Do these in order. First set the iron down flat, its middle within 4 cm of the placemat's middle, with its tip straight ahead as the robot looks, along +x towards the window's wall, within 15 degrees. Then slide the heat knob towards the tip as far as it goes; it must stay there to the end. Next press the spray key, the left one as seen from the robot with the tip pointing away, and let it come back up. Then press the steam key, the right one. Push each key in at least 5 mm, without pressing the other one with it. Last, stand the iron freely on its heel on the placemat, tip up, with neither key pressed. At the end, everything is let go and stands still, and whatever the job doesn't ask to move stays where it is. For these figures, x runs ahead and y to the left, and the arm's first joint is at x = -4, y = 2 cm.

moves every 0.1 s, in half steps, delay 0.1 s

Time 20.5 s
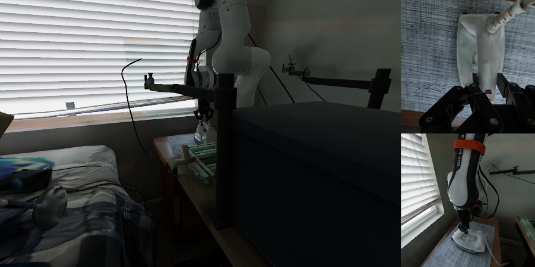C518 R506588560502600492408499460034e520429503

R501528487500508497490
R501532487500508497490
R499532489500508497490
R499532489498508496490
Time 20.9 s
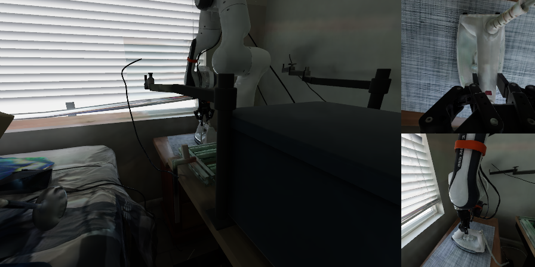C518 R507589560502600493408499460034e520429503

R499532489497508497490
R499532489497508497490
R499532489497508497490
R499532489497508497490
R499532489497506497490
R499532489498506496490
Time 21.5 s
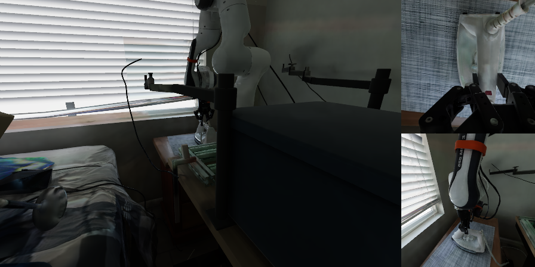C518 R507589560502600493408499460034e520429503

R499532489498506496535
R499532489498506496535
R499532489498506496535
R498526493498506496528
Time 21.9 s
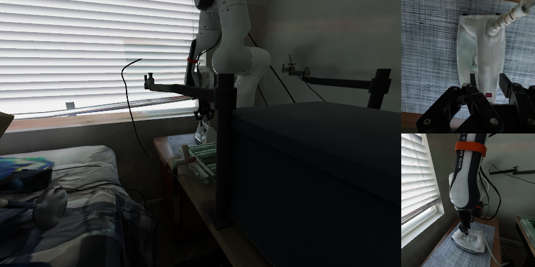C518 R507590558502600492408499461050e519429504

R494516497499504499520
R493506505500504500511
R495498509
R496494510
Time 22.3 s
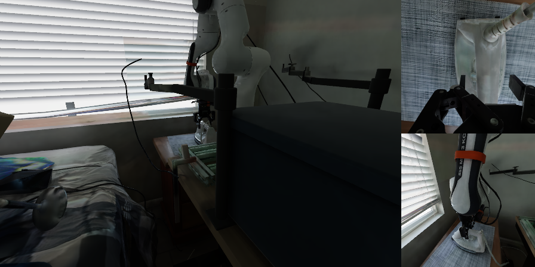C518 R507593557503600492407500463070e518431505

R497494506
R500496500
R503496497
R503498497
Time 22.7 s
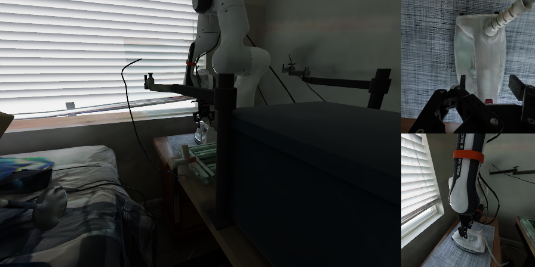C518 R506593559503600492407500463070e518431505

R503498497
R503498497
R503498497
R503498497
R503498497
R503498497
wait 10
R502502489497496516500
R504508477493494534500
